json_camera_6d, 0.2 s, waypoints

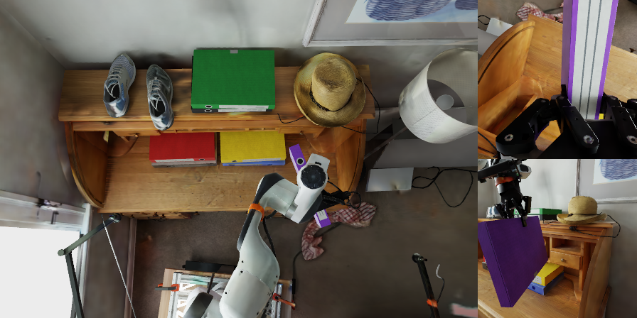R 265 95 1214, 18 14 97, -92 37 12, 39. Camera 1794, 0 -25 -97
{"arm": {"position": [0.265, 0.095, 1.214], "rotation": [0.342, 0.920, -0.193, -0.921, 0.369, 0.123], "gripper": 0.039}}

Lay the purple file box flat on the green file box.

{"arm": {"position": [0.195, 0.105, 1.159], "rotation": [0.558, 0.821, -0.122, -0.788, 0.570, 0.230], "gripper": 0.000}}
